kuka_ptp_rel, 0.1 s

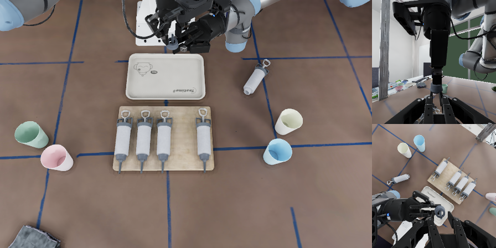R joints 30 -27 105 -127 109 34, 377 23 316, 1 0 -100, 56 -83 1, 42. L joints -12 -116 -87 -200 -63 -8, 373 28 270, 56 -83 1, -83 -56 1, 19. Camera 861 11 809, -41 6 -91, 6 100 4

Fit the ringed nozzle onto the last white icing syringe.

R: GRIP(37.6)
L: GRIP(0.1)
